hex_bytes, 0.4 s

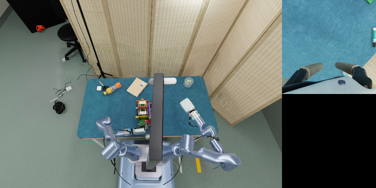R 343 1133 523, 3 95 32, -55 -25 79, 24, tips -6 73 133, -4 121 140, -12 86 85, -30 86 81, -49 91 78. L 9 1315 431, 34 33 88, 93 0 -36, 33, tips -8 67 135, -6 123 142, 5 86 85, 23 87 81, 41 93 78. Camera 1403, -1 87 49, 100 1 0

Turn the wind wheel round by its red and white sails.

800800800800800800B8A800800800800800800800800800800800800800800800B7067C8D49676D37FDB3A800800800800800800800800800800800800800800800
